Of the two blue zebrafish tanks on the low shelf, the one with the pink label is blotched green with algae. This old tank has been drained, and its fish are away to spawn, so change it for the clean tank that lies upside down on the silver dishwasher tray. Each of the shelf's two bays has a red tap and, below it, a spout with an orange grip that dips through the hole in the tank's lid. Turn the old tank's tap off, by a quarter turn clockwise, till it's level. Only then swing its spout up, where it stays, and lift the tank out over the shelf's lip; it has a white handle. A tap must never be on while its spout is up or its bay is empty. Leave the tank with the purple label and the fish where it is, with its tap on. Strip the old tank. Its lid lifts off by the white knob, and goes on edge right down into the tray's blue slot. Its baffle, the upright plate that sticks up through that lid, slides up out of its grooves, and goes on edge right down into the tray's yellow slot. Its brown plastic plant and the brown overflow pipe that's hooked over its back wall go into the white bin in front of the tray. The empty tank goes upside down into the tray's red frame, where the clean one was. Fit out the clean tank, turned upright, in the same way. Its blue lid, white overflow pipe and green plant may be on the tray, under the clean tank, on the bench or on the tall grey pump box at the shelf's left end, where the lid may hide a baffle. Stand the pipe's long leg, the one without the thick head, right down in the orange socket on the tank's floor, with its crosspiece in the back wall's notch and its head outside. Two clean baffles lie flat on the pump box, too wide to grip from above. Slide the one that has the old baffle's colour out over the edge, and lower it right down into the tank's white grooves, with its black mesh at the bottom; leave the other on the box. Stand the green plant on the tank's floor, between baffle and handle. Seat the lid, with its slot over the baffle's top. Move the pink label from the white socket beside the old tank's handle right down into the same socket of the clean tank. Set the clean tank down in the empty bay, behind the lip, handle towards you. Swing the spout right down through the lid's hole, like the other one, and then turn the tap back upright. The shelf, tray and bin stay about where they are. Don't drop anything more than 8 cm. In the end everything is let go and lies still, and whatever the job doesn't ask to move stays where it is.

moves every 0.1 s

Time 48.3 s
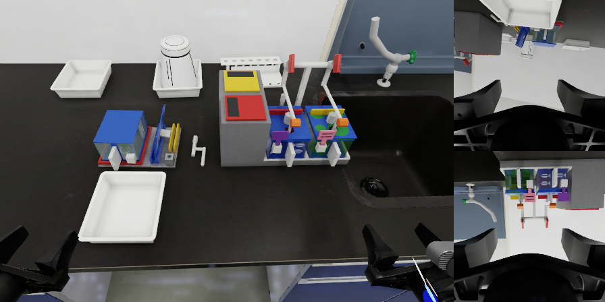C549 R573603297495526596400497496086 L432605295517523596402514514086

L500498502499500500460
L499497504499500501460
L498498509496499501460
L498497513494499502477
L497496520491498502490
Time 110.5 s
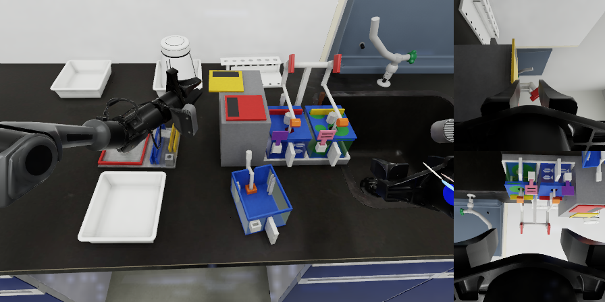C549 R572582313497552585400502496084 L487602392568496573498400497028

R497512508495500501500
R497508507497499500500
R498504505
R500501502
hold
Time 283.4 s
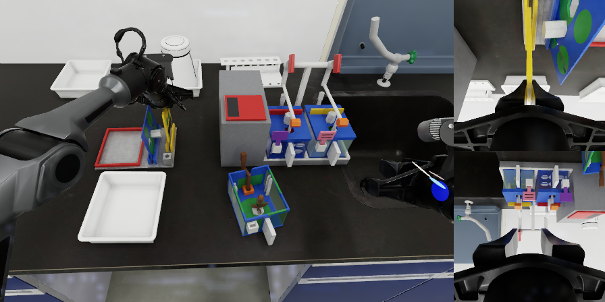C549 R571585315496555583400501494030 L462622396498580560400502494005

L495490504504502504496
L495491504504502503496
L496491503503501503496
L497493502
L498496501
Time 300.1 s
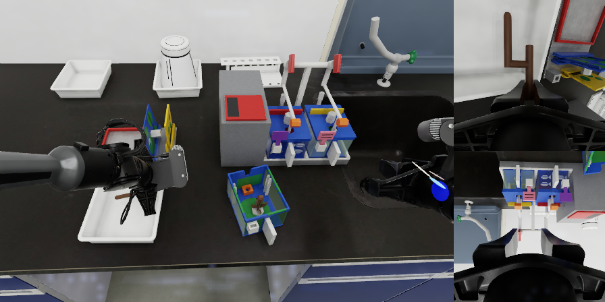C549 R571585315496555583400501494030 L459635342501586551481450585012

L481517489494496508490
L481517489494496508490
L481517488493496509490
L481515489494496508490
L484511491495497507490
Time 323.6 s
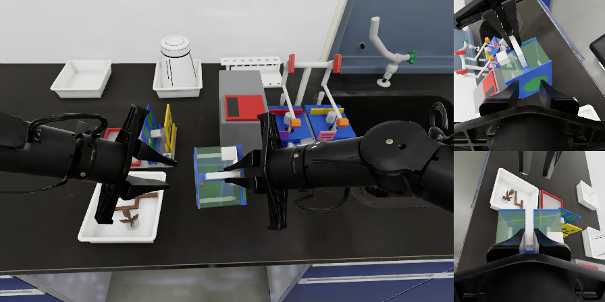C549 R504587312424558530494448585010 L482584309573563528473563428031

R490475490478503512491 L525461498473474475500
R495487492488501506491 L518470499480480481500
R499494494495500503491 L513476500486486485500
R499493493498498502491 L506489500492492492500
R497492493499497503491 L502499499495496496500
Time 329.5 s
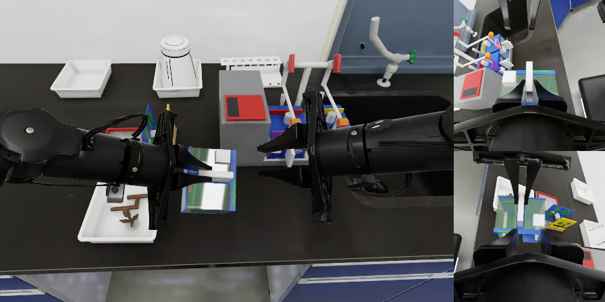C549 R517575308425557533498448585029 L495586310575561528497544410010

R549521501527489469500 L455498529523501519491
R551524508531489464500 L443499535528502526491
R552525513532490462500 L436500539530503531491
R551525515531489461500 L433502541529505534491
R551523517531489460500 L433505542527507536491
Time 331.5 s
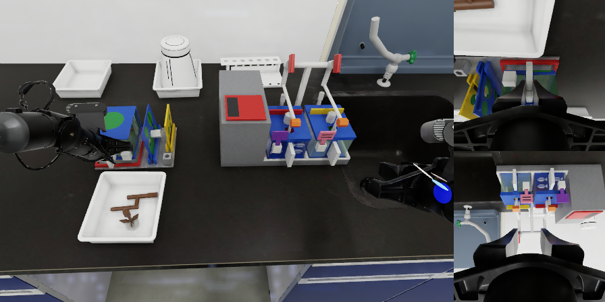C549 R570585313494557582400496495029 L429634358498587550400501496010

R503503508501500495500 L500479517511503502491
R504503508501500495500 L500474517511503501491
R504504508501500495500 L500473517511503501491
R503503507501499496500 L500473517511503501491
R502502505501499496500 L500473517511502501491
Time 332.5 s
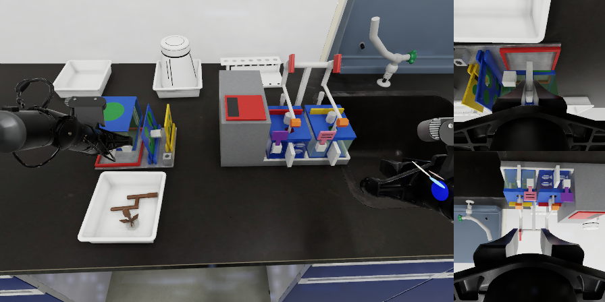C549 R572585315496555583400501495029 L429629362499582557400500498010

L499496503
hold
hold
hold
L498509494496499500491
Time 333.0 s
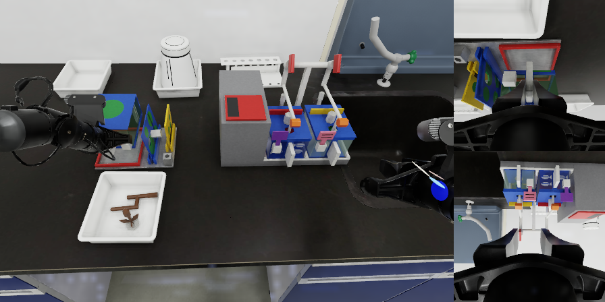C549 R571585315496555583400501495029 L429628363499582558400500498010

L498517488491498499491
L497522484489497499491
L497525482487496499491
L498525486490497499491
L499524491494498499491
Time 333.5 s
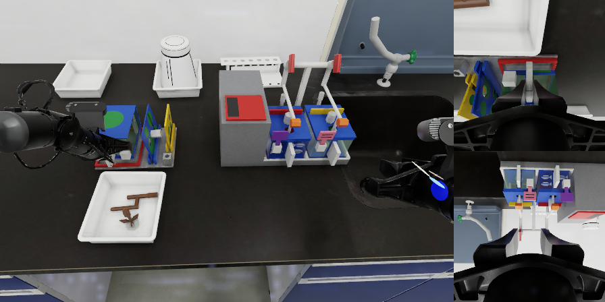C549 R571585315496555583400501495029 L428633359498587550400500497010

L499520494496498499491
L500517495497498499491
L501509497499499499491
L502502500500501500491
L502501499
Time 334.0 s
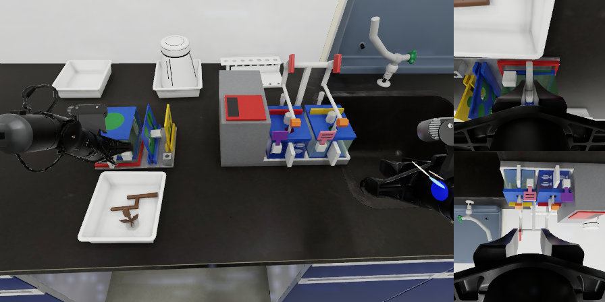C549 R571585315496555583400501495029 L428635360499586551400501495010

L501503497
L501503497
L501503497
L501503497
L501503497
L501503497
L501503498
L501503498
L501502498
L501502498
L501502498
L501502498
L500502498
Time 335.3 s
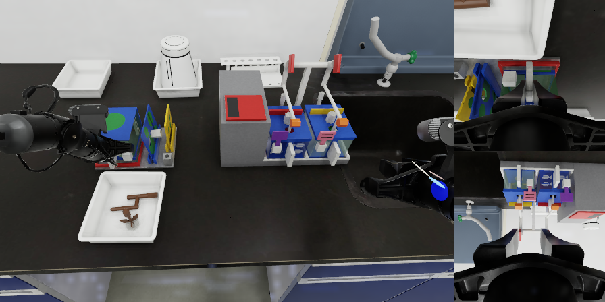C549 R571585315496555583400501495029 L428635359499586550400501496010

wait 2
L501500500501499499491
L501499501502499499491
L502500501
L502499501
L501504501
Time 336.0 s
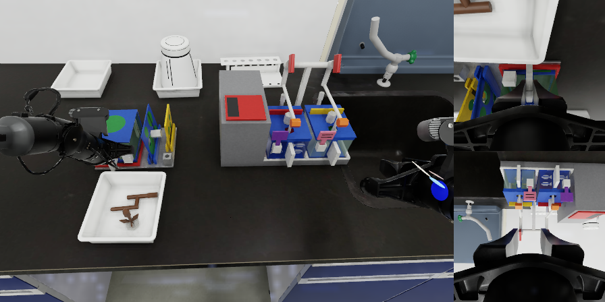C549 R571585315496555583400501495029 L429636359499587550400501495010

L501508501501500500491
L500509502
L500508502
L500506502
L500506502
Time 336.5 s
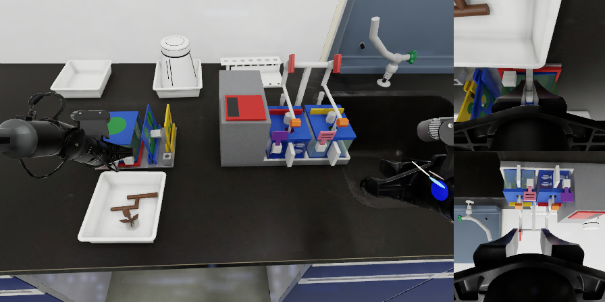C549 R571585315496555583400501495029 L429638359499586551400501496010

L500504500
L499502498
L499502498
L499502498
L499502498
L499502498
L499502498
L499502498
L499502498
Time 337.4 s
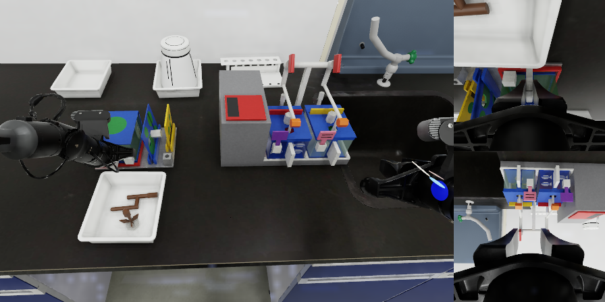C549 R571585315496555583400501495029 L429638359499586552400501496010

L499502498
L499502498
L499502498
L499502499
L499502499
L499502499
L499502499
L499501499
L499501499
L499501499
L499501499
hold
L499503498498500500517
L499504496497500501517
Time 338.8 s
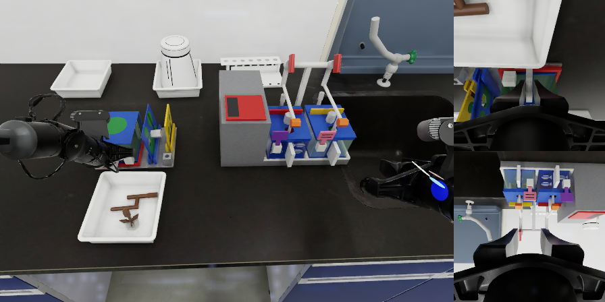C549 R571585315496555583400501495029 L429638359499586552400501496019

L499505495497500501513
L499506495497500501500
L502500492497501501500
L504494489497501500500
L504483482498502501500
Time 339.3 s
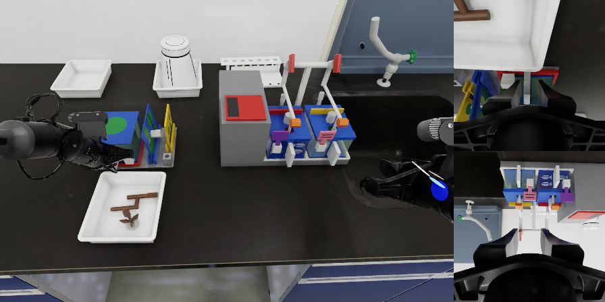C549 R571585315496555583400501495029 L428638357498587550400501494026

L505474478
L505465468501504500500
L504460460503504500500
L502456453507505500500
L500455450509504500500
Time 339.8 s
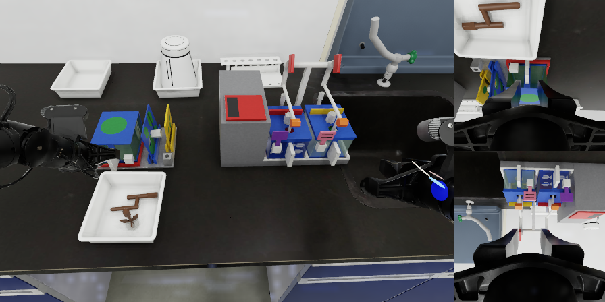C549 R571585315496555583400501495029 L428622345500584554400502496026

L500456451511505500500
L500458453512505500500
L500460455514505500500
L501460457515504500500
L501464462514504500500
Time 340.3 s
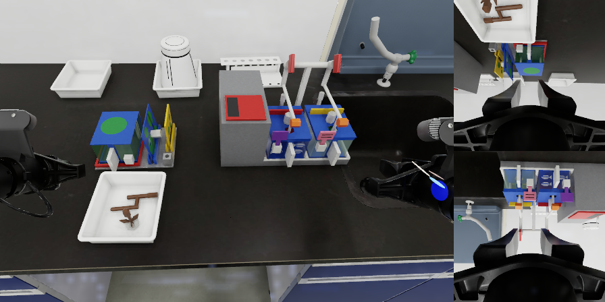C549 R571585315496555583400501495029 L427598322504568573400504501026

L502468468513503500500
L502477477510503501500
L502484486508503501500
L502491494505503501500
L503494499503503502500
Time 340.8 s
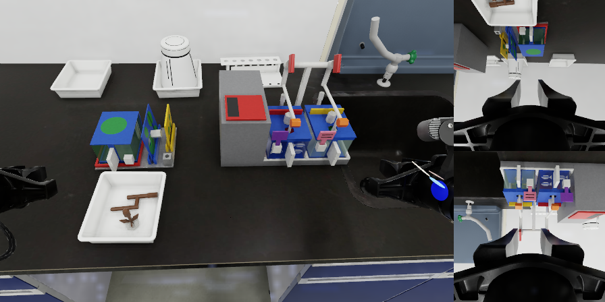C549 R571585315496555583400501495029 L426588312506555583400504505026

L503499503
L502502506
L502505508
L502505508
L502505508
L502505508
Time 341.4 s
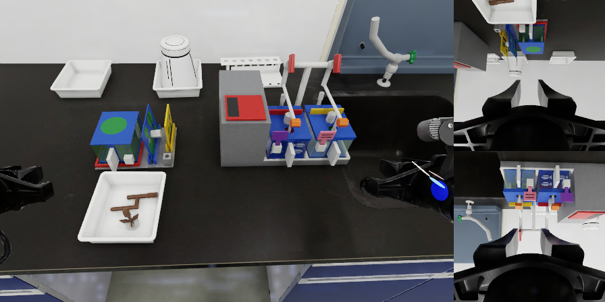C549 R571585315496555583400501495029 L426587311506554584400503505026

L502503507
L502501506
L502499504
L501498503
L501498502
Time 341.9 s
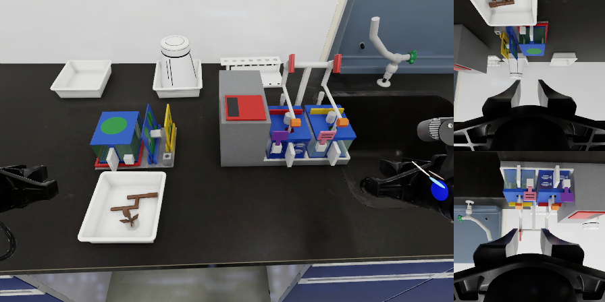C549 R571585315496555583400501495029 L427588313507555583400503506026

L500498501
L500497501
L499498500
hold
hold
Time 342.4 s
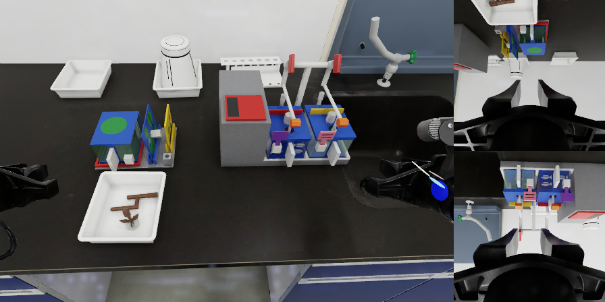C549 R571585315496555583400501495029 L427587313507555584400503506026

hold
hold
hold
hold
hold
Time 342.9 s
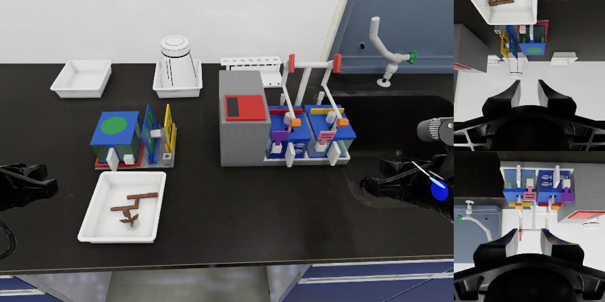C549 R571585315496555583400501495029 L427587313507555584400503506026

hold
hold
hold
hold
hold
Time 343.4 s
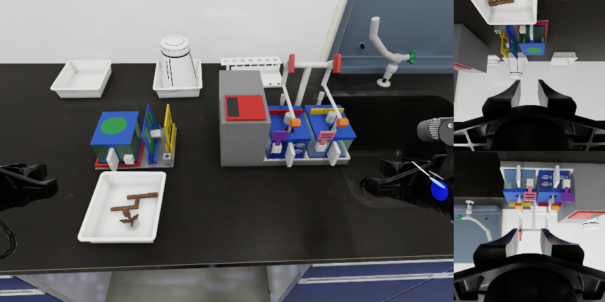C549 R571585315496555583400501495029 L427587313507555584400503506026

hold
hold
hold
hold
hold
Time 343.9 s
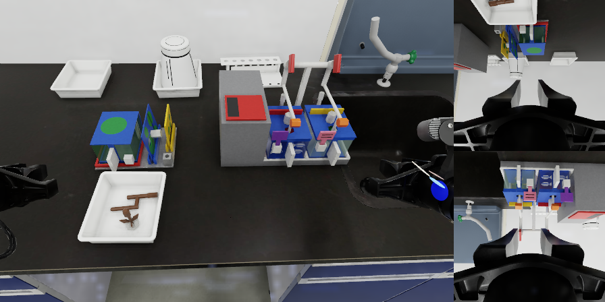C549 R571585315496555583400501495029 L427587313507555584400503506026

done
